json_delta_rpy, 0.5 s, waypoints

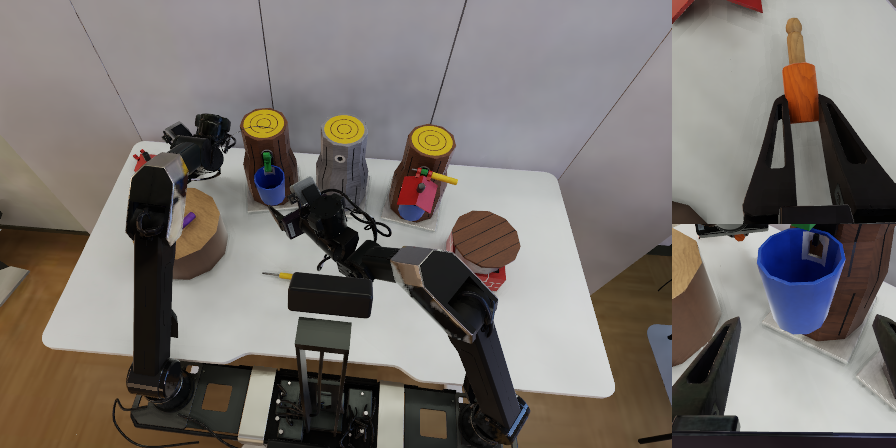R 359 118 162, 70 66 -25, 69 -73 1, 83. L 513 404 52, 45 53 -72, 78 -63 2, 19. Camera -154 -17 865, 55 4 -83, 10 -99 3

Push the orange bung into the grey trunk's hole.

{"right": {"position": {"x": 0.0, "y": -0.1, "z": -0.1}}, "left": {"position": {"x": 1.7, "y": 0.2, "z": 7.7}, "rotation": {"roll": -0.1, "pitch": -1.1, "yaw": -0.3}, "grip": 0.00}}
